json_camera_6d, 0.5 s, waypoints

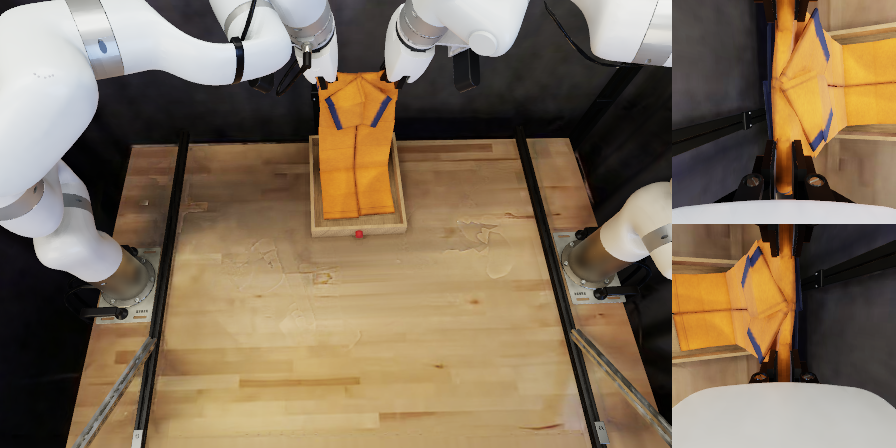R 105 -301 848, -18 10 98, -1 -99 10, 12. L -13 -301 851, 17 10 98, 0 99 -10, 12. Camera 964, 0 -43 -90
{"right": {"position": [0.105, -0.301, 0.848], "rotation": [-0.983, -0.008, -0.182, -0.011, -0.995, 0.102], "gripper": 0.012}, "left": {"position": [-0.013, -0.301, 0.851], "rotation": [0.985, -0.022, -0.168, 0.005, 0.995, -0.101], "gripper": 0.012}}

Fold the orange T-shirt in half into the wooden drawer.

{"right": {"position": [0.105, -0.305, 0.878], "rotation": [-0.983, 0.008, -0.184, -0.022, -0.997, 0.076], "gripper": 0.000}, "left": {"position": [-0.014, -0.303, 0.880], "rotation": [0.987, -0.027, -0.160, 0.015, 0.997, -0.075], "gripper": 0.000}}
